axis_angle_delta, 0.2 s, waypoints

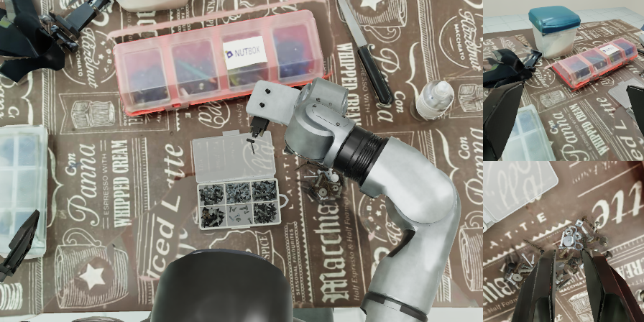R 301 -80 56, 1 4 -100, 94 -33 0, 19. L 153 282 228, 90 -36 -26, -36 -93 4, 82. Camera 112 -1 923, 16 1 -99, 8 -100 0

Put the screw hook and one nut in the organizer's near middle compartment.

right position: 0.8 0.6 -0.2; rotation: -0.79 0.10 0.61 1.0; gripper: 1.9
